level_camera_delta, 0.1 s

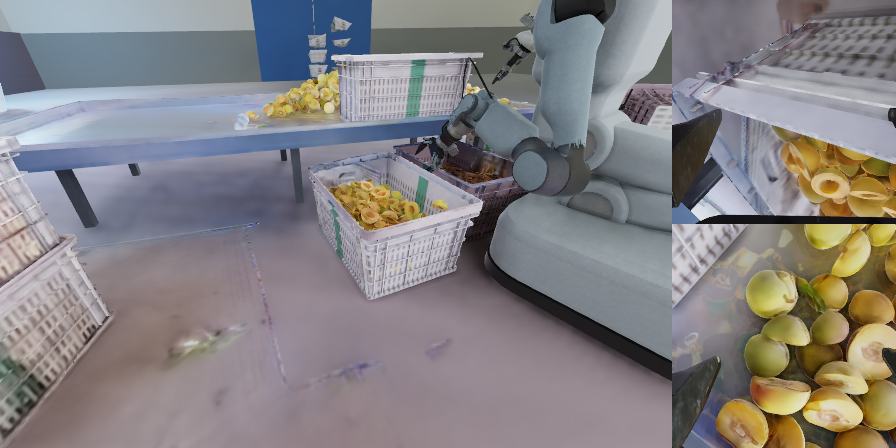R 704 130 1429, -40 84 38, 62 -5 78, 101. L 314 384 1090, -42 77 47, 11 56 -82, 100. Camera 662, -1 51 86, 100 2 0

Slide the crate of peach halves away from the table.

L473495488498496505501
